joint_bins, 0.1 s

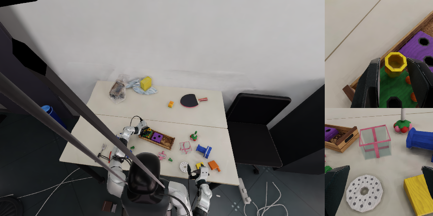R joints 38 -22 -38 -35 45 21 34, 182 -262 86, 93 21 -31, 16 -97 -17, 83. L joints -67 29 -34 56 -24 8 -51, 416 56 57, 39 -76 -51, -89 -46 0, 31. Camera -119 -57 1012, 62 3 -79, 8 -100 3

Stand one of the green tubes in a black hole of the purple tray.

128 128 128 128 128 128 128 255 129 138 128 109 125 143 126 94
